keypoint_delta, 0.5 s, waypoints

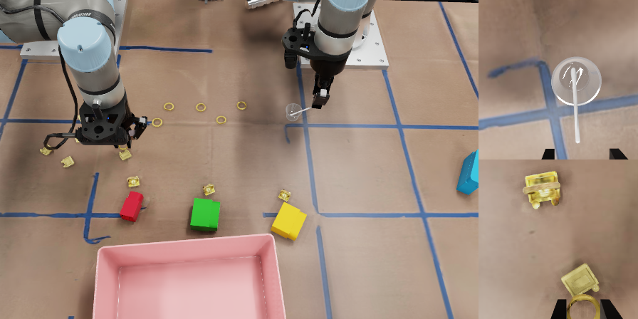R -220 769 471, 0 100 1, -100 0 -3, 24. L 226 720 578, 5 100 -2, 15 1 99, 36. Camera 804, 5 87 49, 100 -6 0

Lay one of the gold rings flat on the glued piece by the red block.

R500515486493500500510500501 L501500500499499496500499505
